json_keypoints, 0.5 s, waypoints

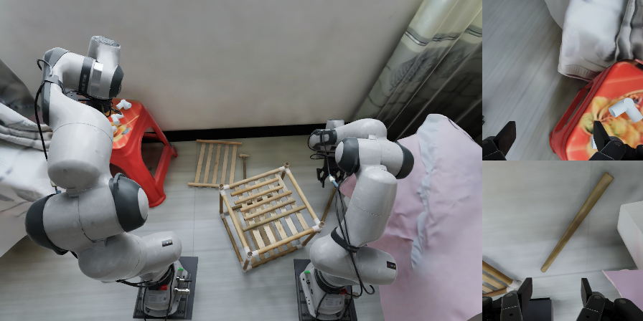R 448 -446 162, -60 -6 -80, -1 -100 8, 60. L 411 563 616, -25 43 -87, 87 50 0, 89. Camera -170 26 1345, 54 0 -84, 2 -100 2
{"right": {"points": [520.3, -438.9, 258.1, 449.0, -405.9, 158.9, 447.8, -486.0, 165.7]}, "left": {"points": [440.9, 511.7, 720.2, 458.2, 590.8, 616.2, 363.8, 536.1, 616.2]}}

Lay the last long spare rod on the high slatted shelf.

{"right": {"points": [541.3, -525.7, 167.0, 487.9, -473.9, 64.7, 452.6, -544.2, 78.7]}, "left": {"points": [441.1, 511.8, 720.2, 458.2, 590.9, 616.2, 363.7, 536.1, 616.3]}}
